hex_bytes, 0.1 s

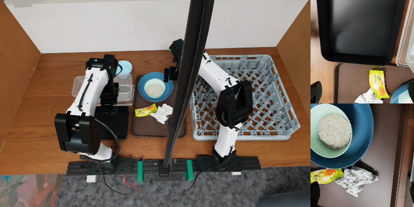R 91 733 538, -16 97 20, 98 17 -4, 92. L -203 718 410, -6 100 -2, -8 1 100, 92. Camera 914, -1 87 50, 100 1 0

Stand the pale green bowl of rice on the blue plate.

7F98057FC800800800002800800800800800800014
